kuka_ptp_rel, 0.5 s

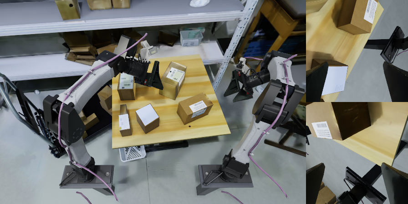R joints -26 117 104 -92 -41 -34, 319 -355 153, 11 67 -73, 10 -74 -66, 87. L joints -29 101 99 -47 38 -10, 318 7 245, 15 -79 -59, -62 -54 57, 86. Camera -169 15 849, 55 0 -84, 0 -100 0

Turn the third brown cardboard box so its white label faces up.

R: PTP_REL {A1 0.04, A2 0.10, A3 0.16, A4 -0.13, A5 -0.06, A6 -0.02}
R: GRIP(87.0)
L: PTP_REL {A1 0.04, A2 0.20, A3 0.34, A4 -0.14, A5 0.14, A6 0.18}
L: GRIP(87.0)
